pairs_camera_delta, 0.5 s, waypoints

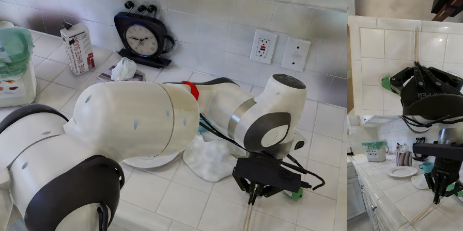R 199 213 879, -10 83 56, -95 -25 21, 5. Camera 801, 0 -70 -71

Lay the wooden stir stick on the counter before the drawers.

position x=+15 y=-3 z=+14 rotation rx=+0.5 ry=+1.6 rz=-1.4 grip=-5
